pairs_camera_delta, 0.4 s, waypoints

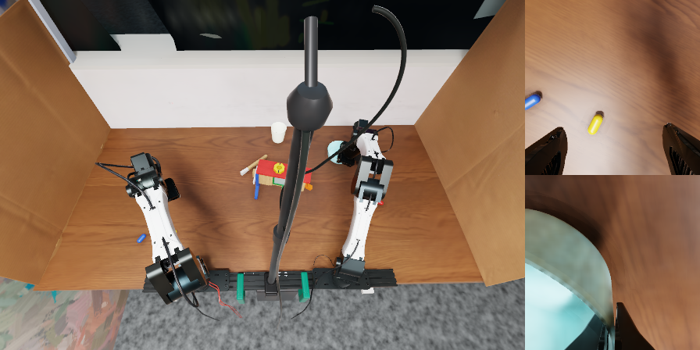R 354 -68 1186, -21 31 93, -26 90 -36, 4. L -339 73 879, -20 20 96, 88 -39 26, 56. Camera 995, 1 -55 -84

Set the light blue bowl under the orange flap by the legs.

R: position x=-3 y=-11 z=-34 rotation rx=+0.6 ry=-3.1 rz=-8.9 grip=-4 | L: position x=+0 y=+0 z=+0 rotation rx=+0.0 ry=+0.0 rz=-0.1 grip=+1
